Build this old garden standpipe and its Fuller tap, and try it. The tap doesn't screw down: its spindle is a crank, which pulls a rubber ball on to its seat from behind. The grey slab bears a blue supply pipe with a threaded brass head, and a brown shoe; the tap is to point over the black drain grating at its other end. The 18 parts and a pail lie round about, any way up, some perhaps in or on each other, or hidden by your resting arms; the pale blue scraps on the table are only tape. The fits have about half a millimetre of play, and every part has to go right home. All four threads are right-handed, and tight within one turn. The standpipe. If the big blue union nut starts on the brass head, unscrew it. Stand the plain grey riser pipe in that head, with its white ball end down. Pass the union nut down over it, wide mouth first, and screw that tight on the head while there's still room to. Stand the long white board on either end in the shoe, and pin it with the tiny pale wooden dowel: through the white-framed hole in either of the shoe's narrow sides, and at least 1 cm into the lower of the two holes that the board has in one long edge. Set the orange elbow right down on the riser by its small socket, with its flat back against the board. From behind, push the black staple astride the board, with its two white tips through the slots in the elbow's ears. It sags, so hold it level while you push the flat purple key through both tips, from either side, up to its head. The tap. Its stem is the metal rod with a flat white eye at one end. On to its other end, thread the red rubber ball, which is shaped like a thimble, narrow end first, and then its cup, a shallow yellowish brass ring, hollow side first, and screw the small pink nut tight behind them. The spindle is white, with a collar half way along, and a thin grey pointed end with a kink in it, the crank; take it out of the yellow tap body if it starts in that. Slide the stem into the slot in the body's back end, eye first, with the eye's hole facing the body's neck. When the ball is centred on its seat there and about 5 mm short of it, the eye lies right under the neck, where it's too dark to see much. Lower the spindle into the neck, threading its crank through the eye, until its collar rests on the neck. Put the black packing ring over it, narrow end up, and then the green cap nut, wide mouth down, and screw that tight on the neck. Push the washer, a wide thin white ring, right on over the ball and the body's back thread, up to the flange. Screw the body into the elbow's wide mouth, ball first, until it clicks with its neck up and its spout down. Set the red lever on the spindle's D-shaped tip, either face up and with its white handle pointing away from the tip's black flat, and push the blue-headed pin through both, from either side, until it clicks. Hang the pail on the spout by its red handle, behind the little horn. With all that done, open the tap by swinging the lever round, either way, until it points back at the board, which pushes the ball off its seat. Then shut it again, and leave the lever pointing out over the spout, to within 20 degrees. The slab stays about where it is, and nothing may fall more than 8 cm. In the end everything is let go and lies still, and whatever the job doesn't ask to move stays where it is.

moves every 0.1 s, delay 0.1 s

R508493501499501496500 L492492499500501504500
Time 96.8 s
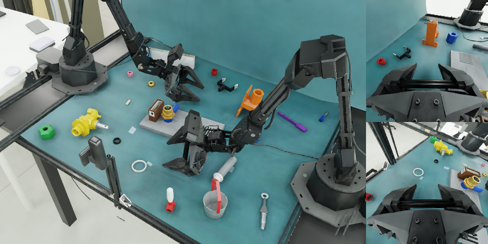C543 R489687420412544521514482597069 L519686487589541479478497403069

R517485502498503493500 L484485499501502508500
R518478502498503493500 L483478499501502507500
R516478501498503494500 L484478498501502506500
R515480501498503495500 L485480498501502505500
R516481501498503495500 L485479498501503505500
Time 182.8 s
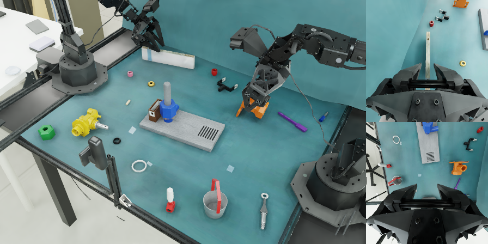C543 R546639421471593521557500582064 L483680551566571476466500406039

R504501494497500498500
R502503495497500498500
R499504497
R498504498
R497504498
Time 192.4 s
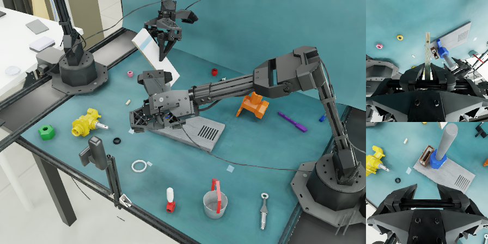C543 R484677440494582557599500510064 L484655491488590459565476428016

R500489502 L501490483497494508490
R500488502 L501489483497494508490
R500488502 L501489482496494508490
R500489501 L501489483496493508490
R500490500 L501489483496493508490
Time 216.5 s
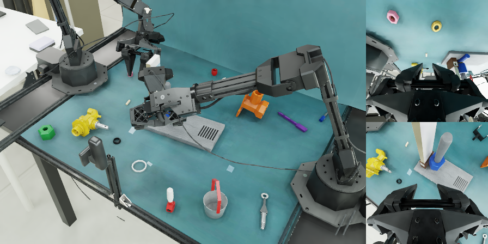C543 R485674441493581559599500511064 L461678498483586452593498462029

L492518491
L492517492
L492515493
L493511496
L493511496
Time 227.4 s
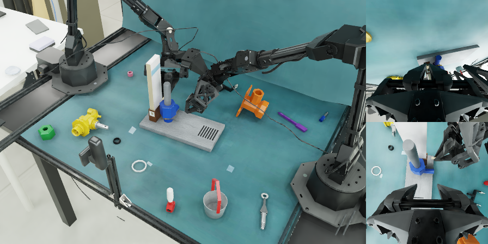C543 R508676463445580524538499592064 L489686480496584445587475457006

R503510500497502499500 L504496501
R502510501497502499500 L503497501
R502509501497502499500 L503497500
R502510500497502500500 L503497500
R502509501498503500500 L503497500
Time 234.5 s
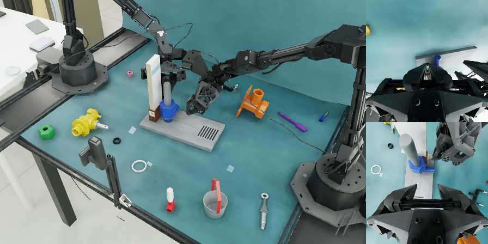C543 R508678462445581522539501592064 L488686478506591459586475456006

R501505502
R501504502
R501504502
R500503502
R500503501
R500503501
R500502501
R500502501
R500502501
R500502501
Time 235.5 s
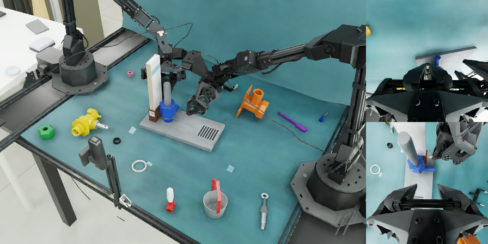C543 R508679462446581522539501592064 L488687478506591459586474456006

hold
hold
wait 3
L500498499495501502496
L499496498490502505496
L500496499488502505496
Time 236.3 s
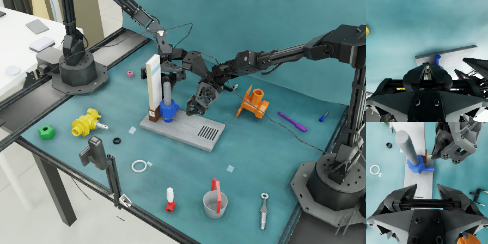C543 R509679462446581522540501592064 L487685477503589455585474455006

L502498500489501505496
L503500500493500504496
L503501500497500502496
L503503501
L503503501
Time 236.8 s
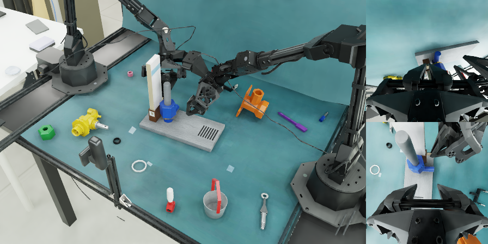C543 R509679462446581522540501592064 L487684477499585447586474456006

L503503501
L503503501
L503503501
L503503501
L503502501
L502500501
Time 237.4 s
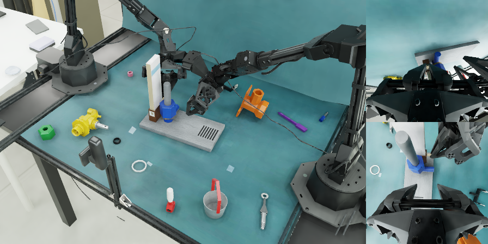C543 R508679463446581522540501592064 L487685477499585447586474456006

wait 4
L500501501500499501496
hold
hold
L498500498
L497500496
L497500495
L496500493
L495500492
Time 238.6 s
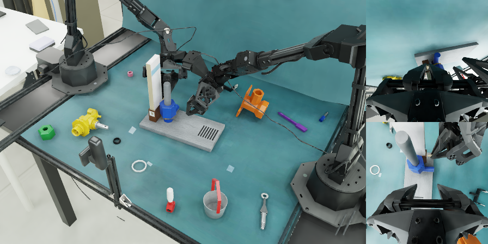C543 R508679463446581522540501592064 L488685477499585447587474457006

L494500492
L493500493
L493500492
L492499492
L492499492
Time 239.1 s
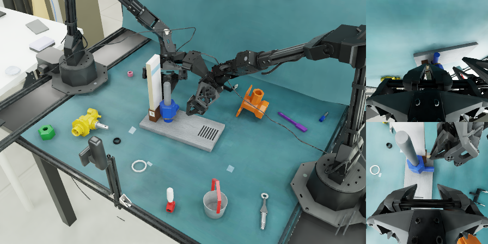C543 R508679463446581522540501592064 L488685476500585447587474458006

L492499492
L492499492
L493498492
L493499493
L493498493499503501496
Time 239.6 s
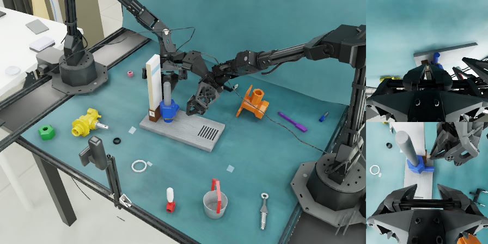C543 R508679463446581522540501592064 L488685476501585447587474459006

L493498493499503501496
L493499493
L493499493
L493499493
L493499493
L493499493
L493499493
L493499493
L495499495
L496499498
L497499499
L498499501
L500499504
L501499504
L505500506
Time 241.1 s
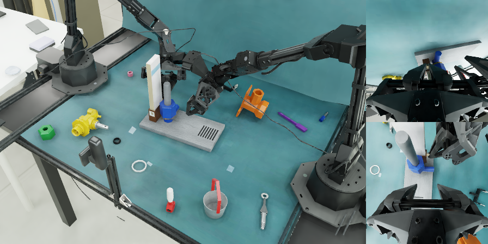C543 R508679463446581522540501592064 L487685475498584446586475457006

L505500506
L505500506
L505501506
L504501506
L504501506
L504501506
L504501506
L504501506
L504500505
L504501505
L503500503
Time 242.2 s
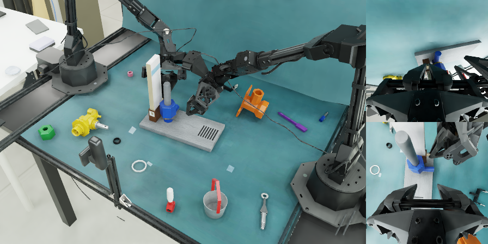C543 R508679463446581522540501592064 L487685476497584446586475456006

L503500501
L503500500
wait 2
L502500501
hold
L500501499
L499501497
L499501498
L499501497
L498501498
L498501498
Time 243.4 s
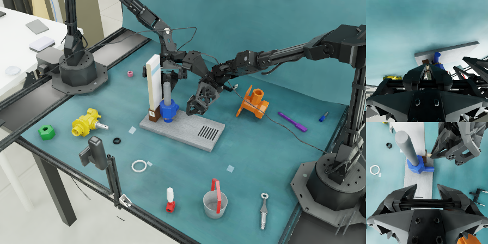C543 R508679463446581522540501592064 L488685477498584446586474456006

L498501498
L498501498
L498501497
L498501498
L498501498
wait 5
L497501499
L496501498
L496501498
L498500499
hold
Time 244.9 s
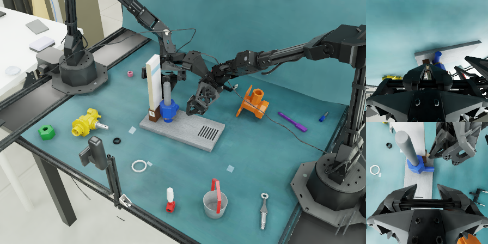C543 R508679463446581522540501592064 L487686476498584446586475457006

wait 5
L499498499
L499497497
L499497497
L499497497
L499497497
L499497497
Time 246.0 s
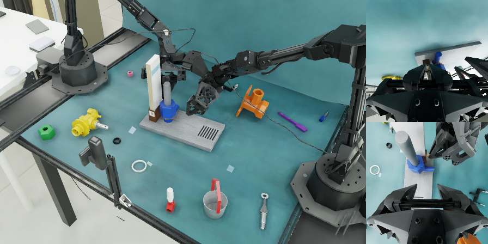C543 R508679463446581522540501592064 L487686476498585447587475457006

L499497497
L499497497
L499497497
L499497497
L499498498
L499498498
L500497497
L500497497
L499498498
L499497496
L498496494
L498496494
L498496494
L498496494
L498497494
L498497494
L498497494
L498497494
L498497494
L498497494
L498497494
L498497495
L498497495
L499497495
L498497495
L498497495
L498497495
L498497495
L498497495
L498498495
L499498497
L501497500
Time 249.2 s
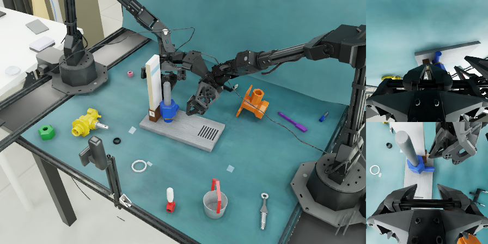C543 R508679463446581522540501592064 L487685476499585447587475458006

L501497500
L501497500
L503498502
L503499503
L502498503
L502498503
L502499503
L502499503
L502499503
L502499503
L502499503
L502498502
L502498502
L502499502
L503499504
L504499505
L504499505
L504499505
L504499505
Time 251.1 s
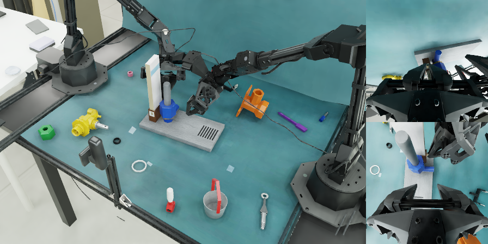C543 R508679463446581522540501592064 L486685475498585447586475456006

L504499504
L504499504
L504499504
L504499504
L504499504
L504499504
L504499504
L504500504
L504499504
L504499504
L504499503
L504499502
L504499502
L504499502
L504500503
L504500503
L504500502
L504500502
L504500502
L504499502
L503500502
L504500502
L503500502
L504500502
L504500502
L503500500
L502499498
L501500497
L501500496
L501500496
L501500496
L501500497
L501500497
L501500498
L501500498
L501500498
L500500498
L500500498
L500500498
L500499498
L500499498
L500500498
L500499498
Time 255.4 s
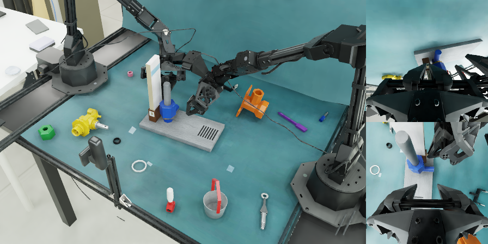C543 R508679463446581522540501592064 L486685474497585447586475456006

L500499498500500499514
L500499498500500499511
L500500499500500499507
L500501503
L500501503
L500501503
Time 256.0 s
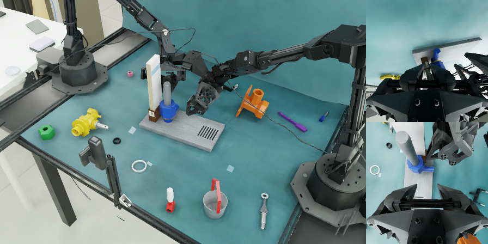C543 R508679463446581522540501592064 L486684473498584446586474456016

L500501503
L500501503
L500501503
L499501503
L499501503
L499502502
L499502502
L499502502
L499502502
L499502502
L499502502
L499502502
L499502502
L499501501
L499501501
L499501501
L499502501
L499502501
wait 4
L502501506
L506500510
L508500513
L510500513
L508501508499499500485
L506502505499499500485
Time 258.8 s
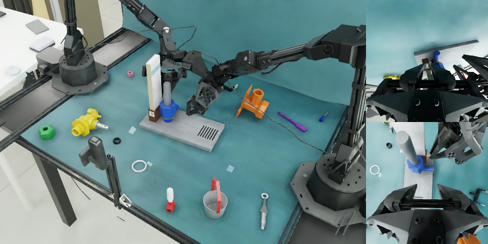C543 R508679463446581522540501592064 L488684477499584446586474456005

L505502503
L504502501
L504502501
L504501501
L503504500
L501506498
L500506496
L498506494
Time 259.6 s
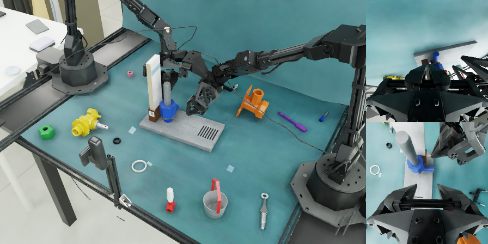C543 R508679463446581522540501592064 L488684477500584446586473457000

L496505493
L495504493
L495504494
L496504493
L497503495
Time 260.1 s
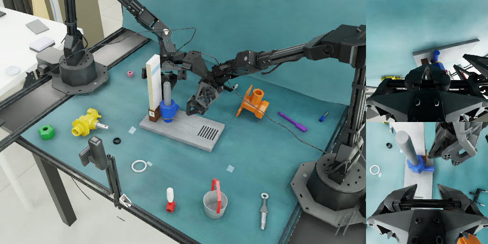C543 R508679463446581522540501592064 L487685474500584446586472456000

L497503497
L498502498
L499502499
L498502499
L498502499
L498502499
L498502499
L498502499
L498502499
L498502499
L499502499
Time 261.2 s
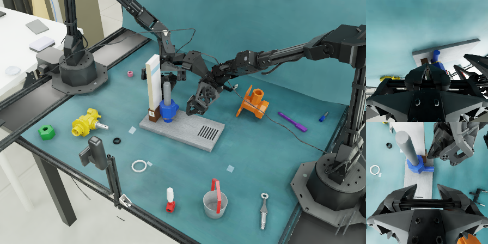C543 R508679463446581522540501592064 L487685474499584446586473457000

L499502499
hold
L502501503
L503500505
L506499508
L507498510
L508497511
L509494512
L510491512
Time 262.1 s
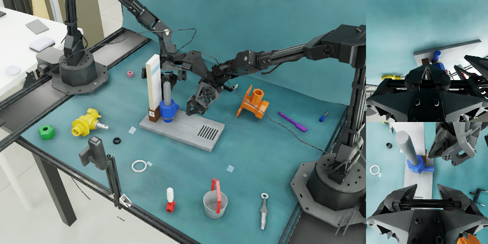C543 R508679463446581522540501592064 L487685476497584446586475456000

L510491509
L509493507500499497500
L509494505500499497500
L509494504500499497500
L509494504500499497500
L508494504500499497500
L508494504500499497500
L508494504500499497500
L508494504500499497500
L508494504500499497500
L507495504500499497500
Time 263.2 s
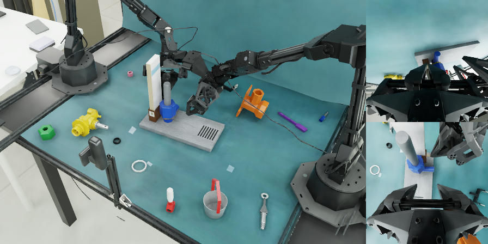C543 R508679463446581522540501592064 L488684477497584446586475456000

L505496503
L503497501
L502497500
L503497500
L502497500
L502498500
L502498500
L502498500
L502498500
L502498500
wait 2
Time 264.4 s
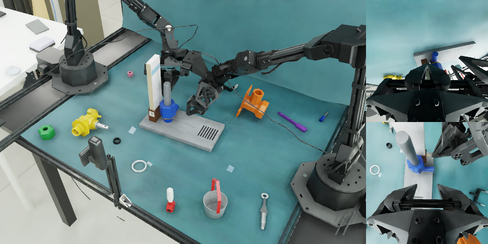C543 R508679463446581522540501592064 L489683478499584446586473457000

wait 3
L500500500500500500519
L500500500500500500519
L500500500500500500514
hold
hold
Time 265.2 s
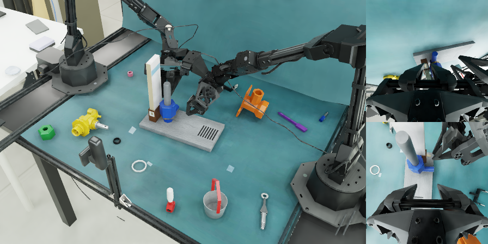C543 R508679463446581522540501592064 L489683478499584446586473457019

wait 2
L497504498
L495507497
L495507497
L491508495
L490510494
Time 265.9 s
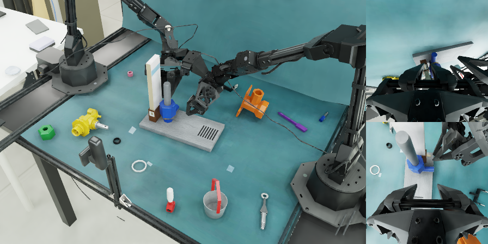C543 R508679463446581522540501592064 L490683478501584446586471457019

L490510493
L490511493
L490512493500501503500
L491510494500501503500
L492509496500500503500
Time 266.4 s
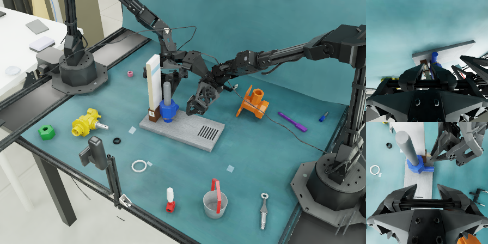C543 R508679463446581522540501592064 L489685476502584445585470457019

L492509498500500504500
L492509498500500504500
L492509498500501503500
L492509498500501503500
L492509499500500504500
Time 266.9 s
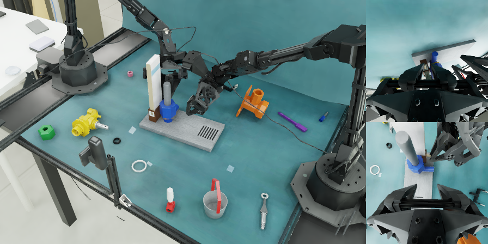C543 R508679463446581522540501592064 L489685475502584445585470457019

L492509499500500504500
L493509499500500504500
L493509499501500504500
L493509499501500504500
L493508499501500503500
L493508498500500503500
L493508498500500503500
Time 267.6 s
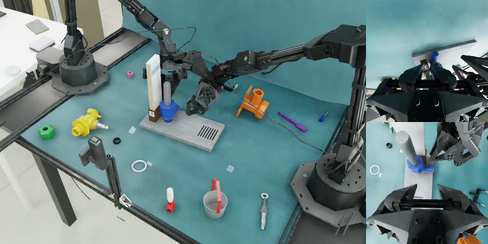C543 R508679463446581522540501592064 L489685475502584445585470457019

L489511497500500504500
L487514497500500504500
L485515497500501504500
L485514497501501504500
L486513497501501504500
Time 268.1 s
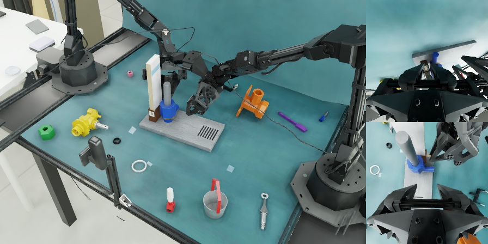C543 R508679463446581522540501592064 L487686475502583445586470458019

L489510497501501504500
L495505499500501503500
L500500500500501503500
L501501501500500503500
L501503501
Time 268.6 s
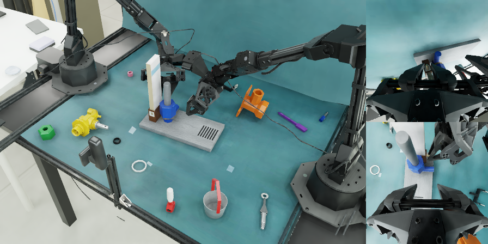C543 R508679463446581522540501592064 L487686475501584445585471456019

L498505501500499503500
L498505501
L498505500
L498506500
L498506500
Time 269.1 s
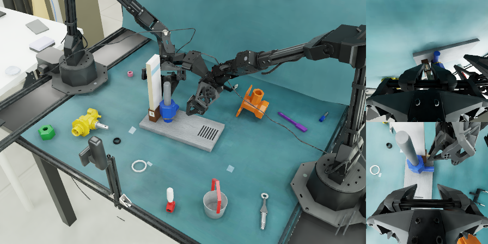C543 R508679463446581522540501592064 L487685475500584445585471456019

L498506500
L498506500
L498506500
L499504500
L498503500
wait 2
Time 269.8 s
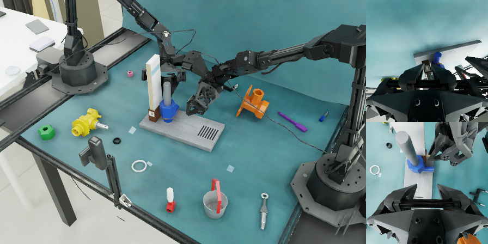C543 R508679463446581522540501592064 L487687475499584445586472457019

hold
L499502500
L497503501501500501500
L498501501
L498501500
hold
hold
hold
hold
L498500499
L498500499
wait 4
L499500500500500500481
L499501500500500500481
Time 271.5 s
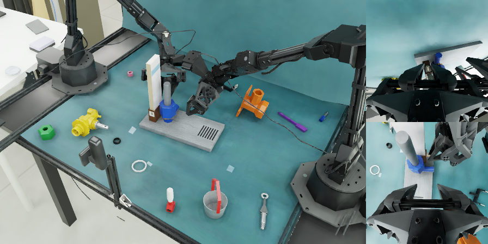C543 R508679463446581522540501592064 L487687475499584446586473457008

L499500500500500500493
L499500500500500500496
L499500500500500500496
L499500500500500500496
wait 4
L499497499
L499494499
L499495497
L498495494
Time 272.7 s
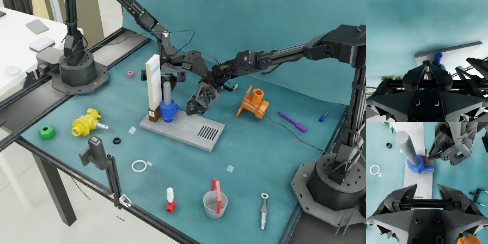C543 R508679463446581522540501592064 L487687475499584446587474457006

L497496492
L497496490
L497495490
L497495491
L496496491
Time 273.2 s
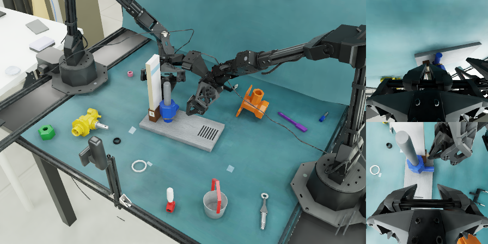C543 R508679463446581522540501592064 L487687475500585447587474458006

L496496491
L497495491
L497496491
L497496491
L497496491
L497496491
L497496491
L497496491
L497496491
L497496491
L498497494499502500508
L500498497499501500500
L501499499
L502500501500500500500
L502501501
L502499501502500499500
L502497501505500498500
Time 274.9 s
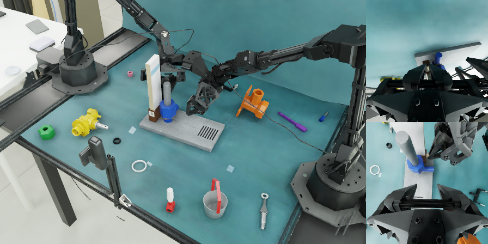C543 R508679463446581522540501592064 L486687475500585447587474458006

L502495500506500497500
L503494500506501496500
L503494500504501497500
L503495500502501497500
L503495500
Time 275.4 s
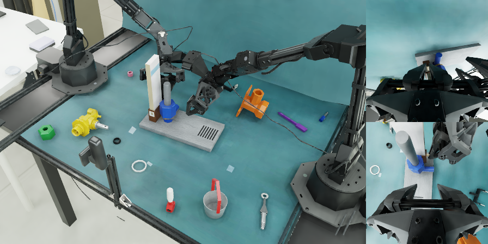C543 R508679463446581522540501592064 L486686475502589454587475457006

L503495499
L503495499
L503496500
L503495500
L503495500
L503495500
L503496500
L503496500
L502496500
L503496500
L503496499
L503497499
L503497500
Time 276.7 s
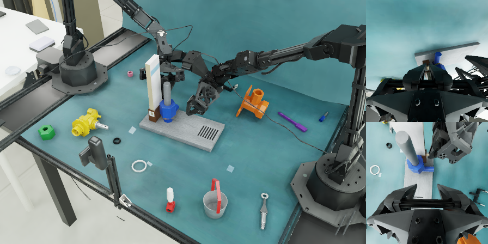C543 R508679463446581522540501592064 L486686475503589454586474456006

L503499501
L503499502
L503499502
L503499502
L503499502
L502499500500499500490
L501499497
L500499495
